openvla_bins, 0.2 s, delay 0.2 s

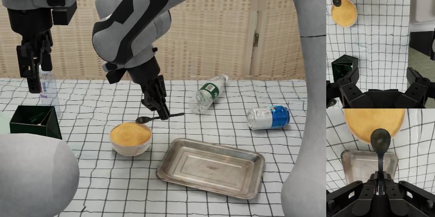R 0 8 1047, 37 82 44, 23 -54 81, 8. L -245 -61 815, -1 84 54, 0 54 -84, 85. Camera 703, 0 -85 -53

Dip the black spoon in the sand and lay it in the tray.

148 138 124 130 122 140 1 128 128 128 128 128 128 255
